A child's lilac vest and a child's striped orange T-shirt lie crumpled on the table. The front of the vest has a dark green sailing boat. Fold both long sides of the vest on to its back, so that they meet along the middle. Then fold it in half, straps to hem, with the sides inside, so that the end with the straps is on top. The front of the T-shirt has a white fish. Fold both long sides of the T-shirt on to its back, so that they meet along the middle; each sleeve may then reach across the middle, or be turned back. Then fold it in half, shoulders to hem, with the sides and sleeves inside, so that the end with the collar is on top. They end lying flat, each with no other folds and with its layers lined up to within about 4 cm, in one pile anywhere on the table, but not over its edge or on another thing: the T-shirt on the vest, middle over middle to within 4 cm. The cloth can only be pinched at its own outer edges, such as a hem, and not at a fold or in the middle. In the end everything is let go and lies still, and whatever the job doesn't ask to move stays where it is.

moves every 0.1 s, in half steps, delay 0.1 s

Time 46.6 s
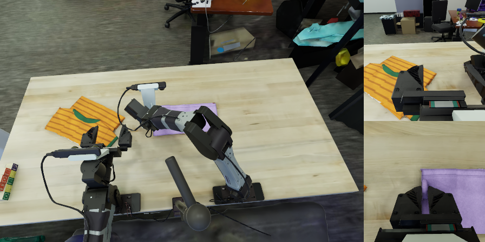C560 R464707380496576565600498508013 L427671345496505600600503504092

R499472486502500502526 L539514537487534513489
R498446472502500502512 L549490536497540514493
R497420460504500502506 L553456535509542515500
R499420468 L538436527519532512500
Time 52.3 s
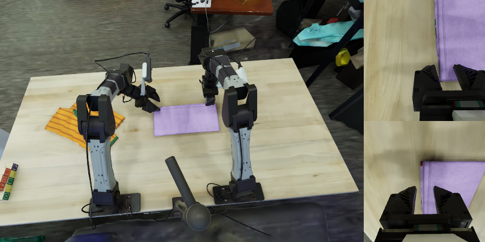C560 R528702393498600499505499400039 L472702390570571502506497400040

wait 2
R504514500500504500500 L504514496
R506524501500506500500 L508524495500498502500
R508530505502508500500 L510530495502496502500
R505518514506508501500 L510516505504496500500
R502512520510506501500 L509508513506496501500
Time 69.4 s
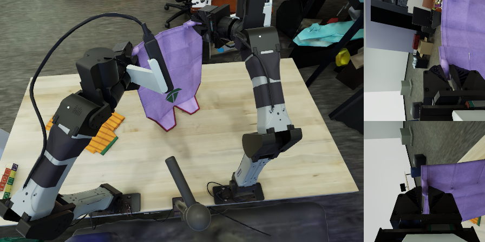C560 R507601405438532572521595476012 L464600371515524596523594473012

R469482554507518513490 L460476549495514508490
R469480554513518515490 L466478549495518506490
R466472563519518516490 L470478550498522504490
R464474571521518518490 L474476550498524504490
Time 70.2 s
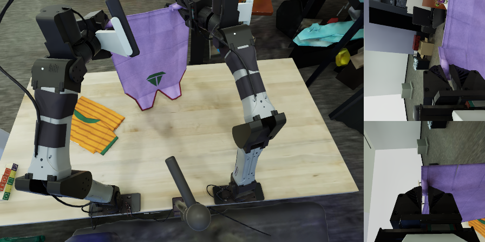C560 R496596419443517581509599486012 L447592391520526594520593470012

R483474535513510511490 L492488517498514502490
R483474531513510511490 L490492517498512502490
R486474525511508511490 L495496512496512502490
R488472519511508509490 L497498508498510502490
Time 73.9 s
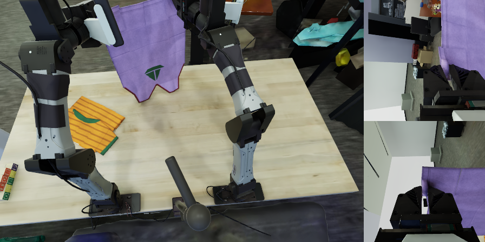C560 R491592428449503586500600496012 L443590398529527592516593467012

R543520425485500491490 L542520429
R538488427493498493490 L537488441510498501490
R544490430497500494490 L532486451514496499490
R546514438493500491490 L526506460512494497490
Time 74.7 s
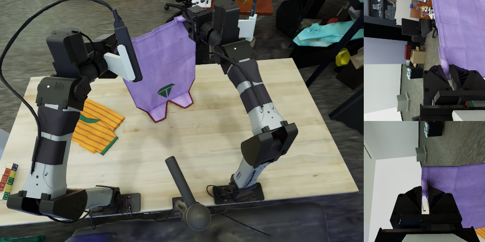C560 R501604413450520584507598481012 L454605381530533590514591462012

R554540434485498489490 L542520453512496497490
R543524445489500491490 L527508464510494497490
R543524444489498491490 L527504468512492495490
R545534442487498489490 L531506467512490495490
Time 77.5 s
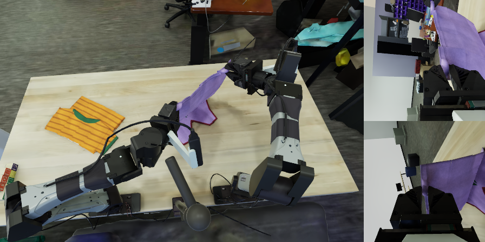C560 R539637385438536569522593472012 L497637344541516590512597477012

R498506480498494502490 L513488489507508493490
R496504482498494504490 L511486491505506492490
R493498483498494502490 L507484493505504492490
R493498483498496502490 L507486493505502494490
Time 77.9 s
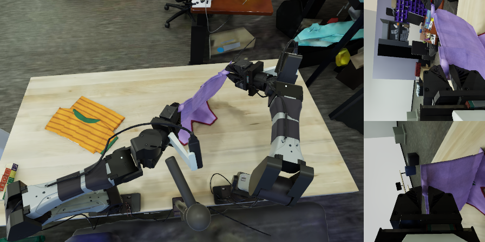C560 R540638384437536569523593472012 L498638343544515589512597478012

R493500485 L505486494505502494490
R493498485496496504490 L505486494505502494490
R495498486 L502490496505502494490
R497498490 L500494496
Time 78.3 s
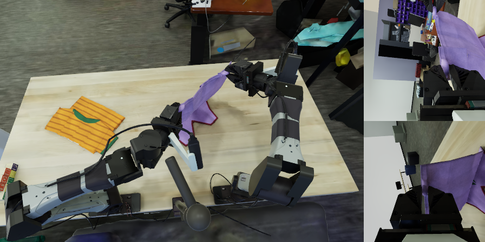C560 R539638383436536568523593472012 L499637343545513589514597479012

R499494494 L500496498
R498494498
R500492500
R500494502
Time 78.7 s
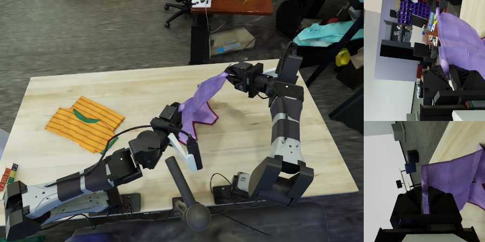C560 R539639382435537567522593470012 L499636343545511589515597480012

R502494502
R502494502
R502494502
R502494502
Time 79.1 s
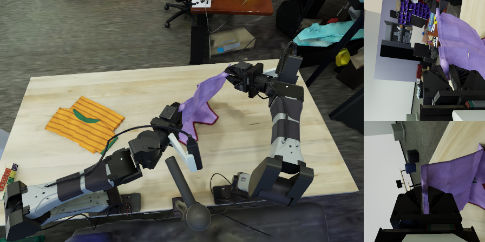C560 R539639382435536567522593470012 L499636343545511588515597480012

R500496502
hold
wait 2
R476474504502504500490 L469476511496490504490
R451450508502510500490 L438452523495482506490
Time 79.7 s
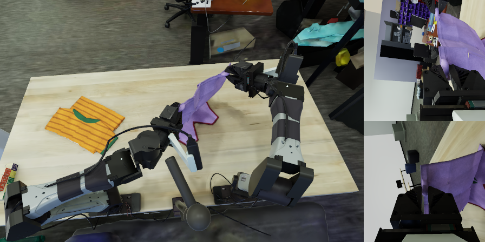C560 R539638382435536567522593471012 L499636343546511588515597480012

R435428512502514498490 L413428531493478507490
R430414518502520498490 L398414537493474507490
R443418527500526500490 L401424536491474511490
R451432534496530502490 L407442534487476515490
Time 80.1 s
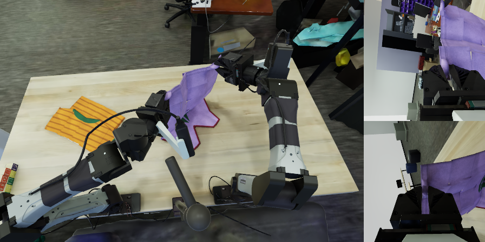C560 R526626382436535568523594474012 L486623348535511593517597482012

R458444543492530503490 L414452539484480519490
R461452555490530503490 L420454547484482519490
R466458569494530505490 L433454556488492517490
R467460575497528506490 L442456561492502517490
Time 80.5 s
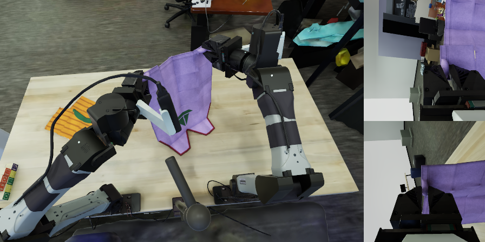C560 R515610385440531573520595476012 L471609355521514597517597482012

R473456582501524508490 L454452566495512516490
R474446588505522508490 L466444569499518514490
R474444592507522511490 L476438572501522510490
R468446592507520511490 L480438573501522510490
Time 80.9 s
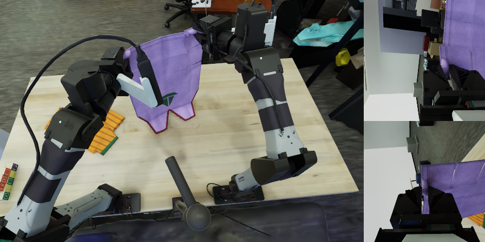C560 R508600395444526578515596478012 L459599368518515597513598482012

R464450595513518513490 L477442576499520508490
R461452601519516516490 L475446578499518506490
R461462601524514520490 L474460574498516504490
R462464595528512521490 L476476564494514503490
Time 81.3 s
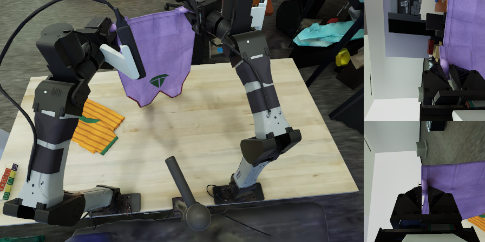C560 R501591408446517582509599485012 L451587382522512597510598485012

R467462583530510521490 L482486551494512503490
R479464560527508516490 L491496529494508501490
R484466551525508516490 L492500523494506501490
R484468547521508516490 L492500523494504501490
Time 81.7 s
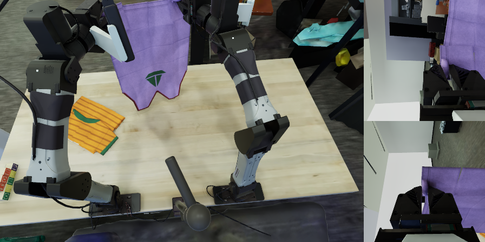C560 R496587418446504584502600496012 L448583391525513596508599485012

R482476547519508514490 L483496529494502499490
R480490548515506511490 L483504529492502499490
R482494543513506511490 L486508525492502499490
R487488535513506511490 L488510521492502501490
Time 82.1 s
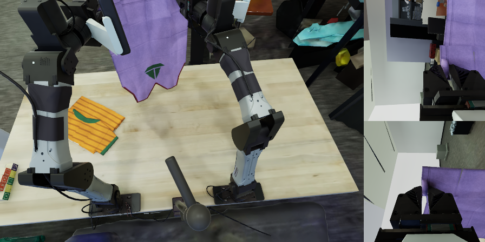C560 R494585422446496584498600504012 L446580394526512596508599485012

R487482531513506511490 L488510519494500501490
R487482529513506511490 L488508519494500501490
R487486531511506511490 L486508519494500499490
R490494527507506509490 L489510515494500499490
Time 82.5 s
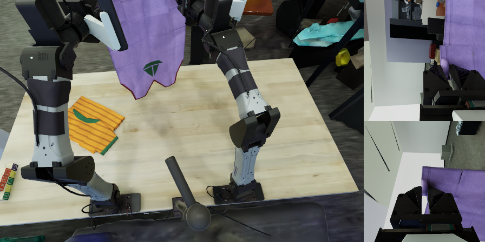C560 R492583424447491584495600508012 L445580396527513595508599485012

R492498523505506506490 L491514511492500499490
R496500520503506506490 L493516507492500499490
R496500518503506506490 L495514508494500499490
R496500518503506506490 L493516507494500499490
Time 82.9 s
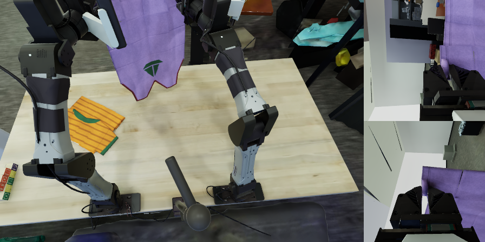C560 R492582426447488584494599510012 L444579397527513595508599485012

R496502518503506506490 L493516507494498499490
R497506516502504504490 L493516507494498499490
R499506512 L497512506
R499506508 L498506504
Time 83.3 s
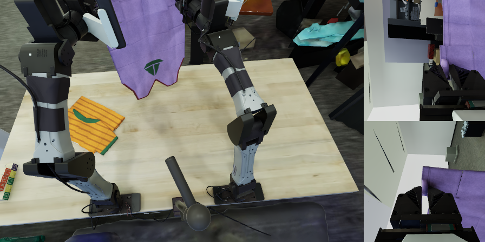C560 R491582427449486585492599512012 L444581398527515595508598483012

hold
L498494498
L498494498
L496496500
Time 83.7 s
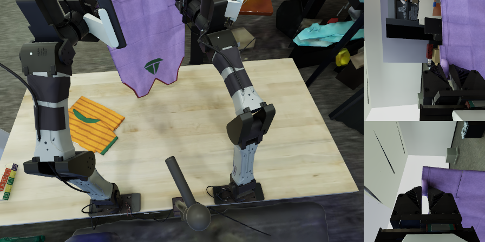C560 R491582428449485585492599512012 L444581398527516595508598482012

L498496500
L498496500
hold
hold
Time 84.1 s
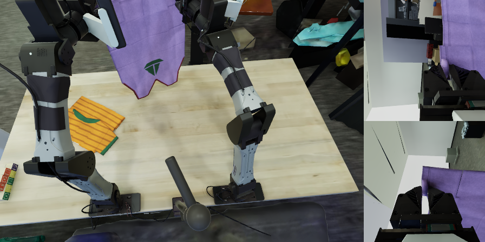C560 R491582428449485585491599512012 L444581398527515595508598482012

hold
hold
hold
hold
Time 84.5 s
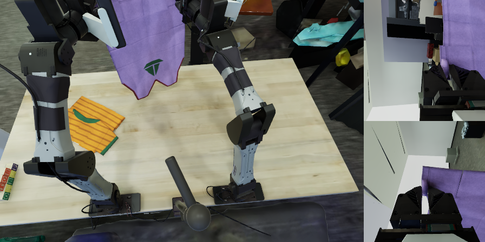C560 R491582428449485585491599512012 L443581398527515595508598482012

hold
hold
hold
hold
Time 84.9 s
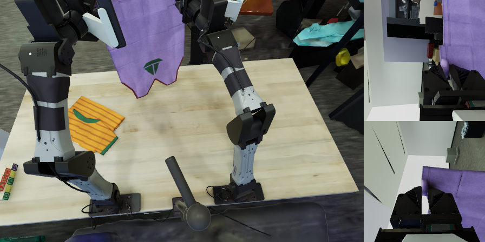C560 R491582428449485585491599512012 L443581398527515595508598482012

hold
hold
hold
hold
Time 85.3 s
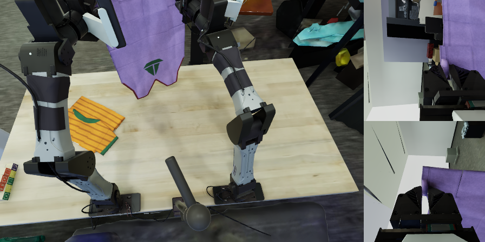C560 R491582428449485585491599512012 L443581398527515595508598482012

hold
hold
hold
hold
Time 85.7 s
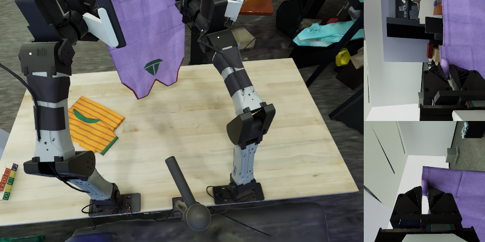C560 R491582428449485585491599512012 L443581398527515595508598482012

hold
hold
hold
hold
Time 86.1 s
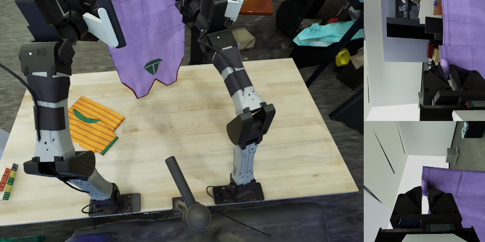C560 R491582428449485585492599512012 L443581398527515595508598482012

hold
hold
hold
hold
hold
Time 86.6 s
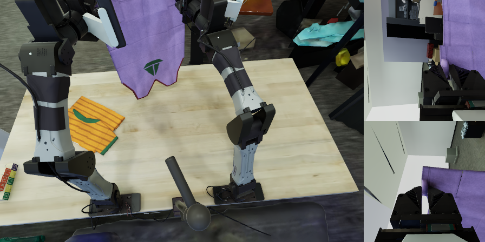C560 R491582428449486585492599512012 L443581398527515595508598482012

hold
R512518479494500497490 L512520479494500497490
R526538460489500493490 L526540460488500495490
R537550441485500491490 L531554440485500493490
R537514441494500495490 L529524442493500493490
R542498433498500496490 L529510438503500494490
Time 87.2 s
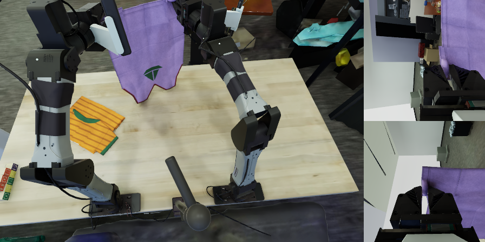C560 R492593424448497585496600501012 L446590395527524593510596473012

R550504434496502496490 L529518438506498497490
R558528433491502491490 L538538435
R547522450493502493490 L528518452508498499490
R547526450493502493490 L526508456512496499490
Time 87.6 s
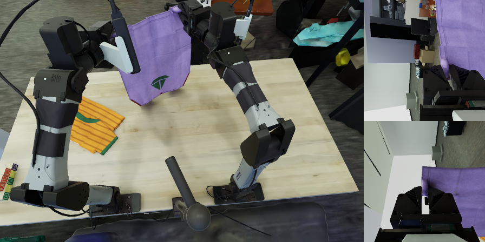C560 R498597415448502586499600497012 L453598385528527592511595469012

R547534448489500493490 L526510456512496497490
R553550440485500491490 L537528445510496499490
R544532454489500493490 L524510460510496499490
R549516446491500493490 L526494458512494497490
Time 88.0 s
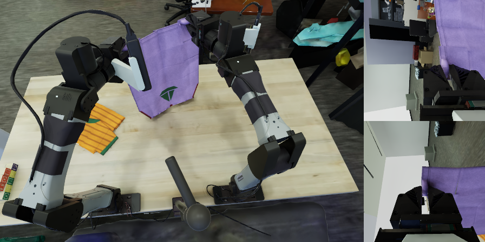C560 R504604408449510585503599490012 L459605377529527592510595469012

R555510441489500491490 L534486455512494497490
R568516430485500489490 L547494440510494497490
R553510440489500491490 L532492453508496497490
R545524450481494488490 L522498458518486502490
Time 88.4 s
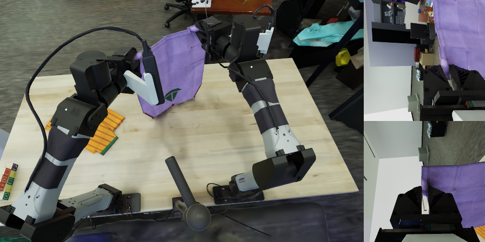C560 R513604400450516585506599485012 L469606369531525592509595471012

R538542457473486486490 L522510458527480508490
R537546465471486485490 L528516456529480513490
R539544463477484486490 L526510458531478513490
R534550459481482488490 L517498463535472509490
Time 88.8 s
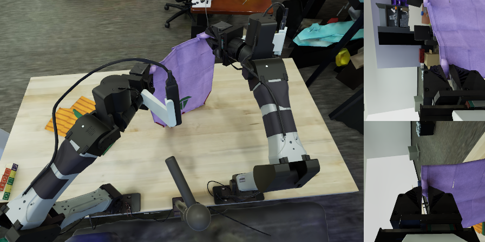C560 R520608395449528581513596475012 L478612361529520593503597478012

R536552459485482491490 L515500463533470509490
R538552459488482495490 L522506460526478502490
R536554457494480497490 L519508464520482496490
R528546458496482500490 L510508473515486491490
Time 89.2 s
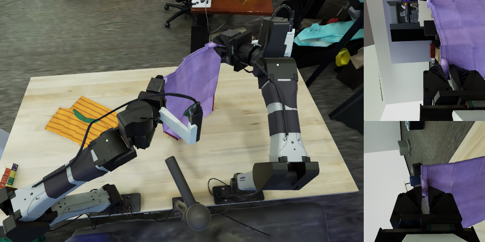C560 R527615392445536576519593469012 L486616354523511597498599489012

R524540458500484500490 L518516473503498484490
R522530460504482500490 L526524474492510477490
R526532460504484500490 L535532471486520471490
R525526466504486502490 L539538469484524473490
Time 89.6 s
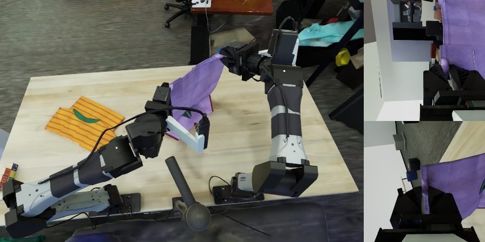C560 R533623388442538572521592468012 L491619349524508597504599490012

R517524467504486502490 L537542469484524477490
R506512472504488502490 L526528474487518483490
R504508474504490502490 L520522478489516485490
R504508474504490502490 L516520479491516487490
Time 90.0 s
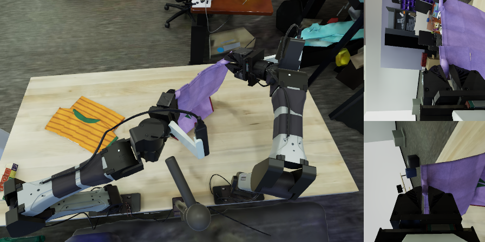C560 R537627386439538570522593469012 L496624346533512594514598483012

R506512474502492502490 L516522479491516489490
R506512476502494502490 L516522479493514491490
R504512476500494502490 L516520479493514491490
R504510476500494502490 L516520479493514491490
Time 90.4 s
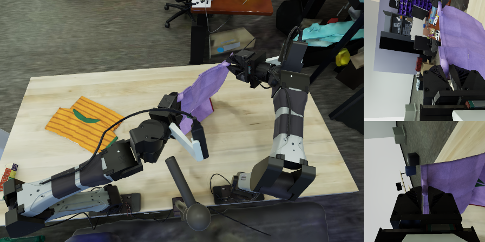C560 R539629385437537569523593471012 L498626345539513591518596478012

R506510476500494502490 L514518481493514491490
R504510478500494504490 L512514483495512494490
R502510480498496504490 L507512485496508496490
R498508482498496504490 L503510488498506498490
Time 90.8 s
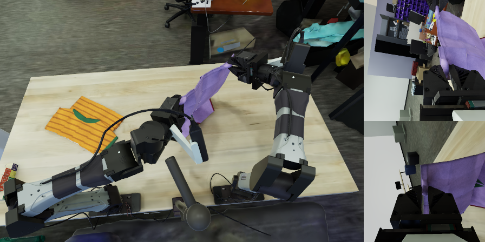C560 R540629384437536568524593472012 L500627344543515589520595475012

R496506482498496504490 L501510488
R497504484498498504490 L499510490
R497504484497498506490 L499508490
R497504486 L499506490
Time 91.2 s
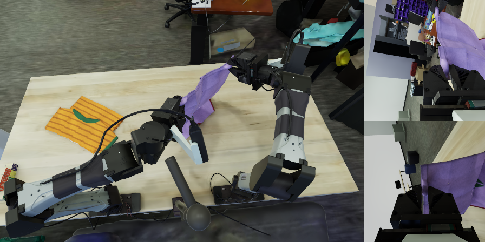C560 R540630383436536568524593472012 L500628343544515589520594474012

R497500490 L499502492
R499498494 L498500496
hold
hold
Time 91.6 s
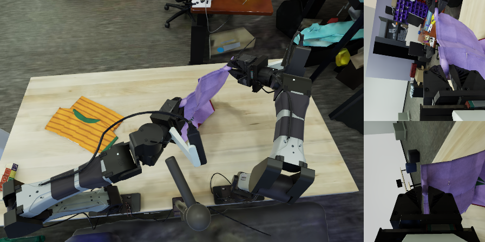C560 R540630381435535567523593472012 L500628342545515588520594474012

hold
hold
hold
hold
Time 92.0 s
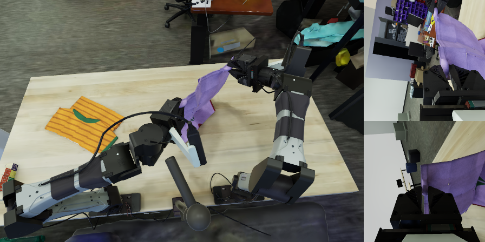C560 R540630381435535567522593472012 L500629342545515588520594473012

hold
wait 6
R479492508500504500490 L475490514500496502490
R460482517502508500490 L449482528500492504490
R452476524504510500490 L435476534499488508490
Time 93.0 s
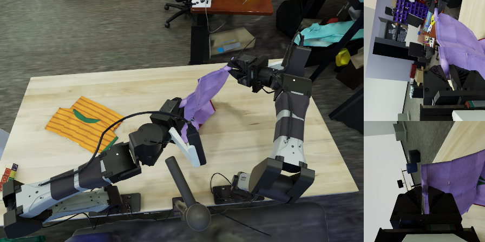C560 R539630381435536567521593471012 L499628343545515588520594473012

R445468531508514501490 L426472538499488512490
R452466540510518501490 L431470534499492514490
R458468543510520501490 L433470532499492514490
R460464547510522501490 L433472530499494516490
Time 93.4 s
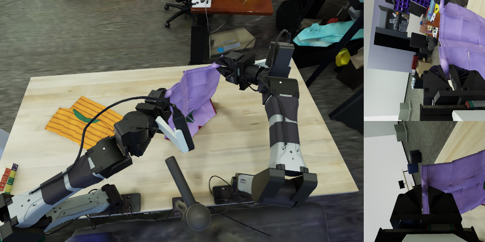C560 R528628383435535568520594471012 L487625350536516592521594475011

R462462547512524501490 L433470530499494516490
R462462545512524501490 L435472531499494516490
R463456551514524501490 L437470533499496516490
R465452557514526503490 L439470535499496516490
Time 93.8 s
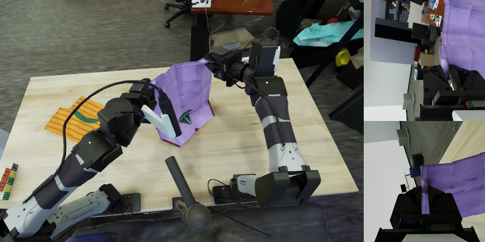C560 R518625386439534571517594470012 L475621357528518594518595476011

R467450559514524503490 L443470535499496516490
R468444571516522503490 L452472544499502514490
R467438579518520504490 L459476553497506512490
R467438579518518504490 L463478553497508510490
